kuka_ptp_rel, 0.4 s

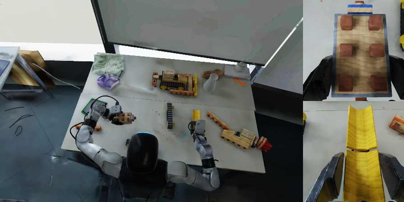R joints 5 -57 -16 -26 75 46 -20, 303 -281 75, 84 -5 -54, -6 -100 1, 43. L joints -63 72 -60 24 -45 3 -77, 311 168 89, 5 -70 -71, -100 -9 2, 63. Camera -153 -39 1107, 51 3 -86, 7 -100 0

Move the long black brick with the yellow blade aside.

R: PTP_REL {A1 0.17, A2 1.09, A3 1.68, A4 0.91, A5 -2.51, A6 -1.46, A7 1.23}
R: GRIP(0.0)
L: GRIP(22.7)
